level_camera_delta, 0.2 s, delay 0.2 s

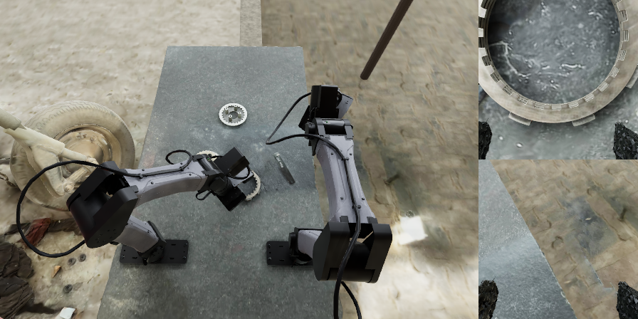R 256 639 456, 39 72 58, 83 0 -56, 84. L -34 813 312, 19 97 16, 62 0 -78, 84. Camera 842, 0 88 47, 100 0 0

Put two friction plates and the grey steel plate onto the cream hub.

R500500500500500500501 L504507504497501504501
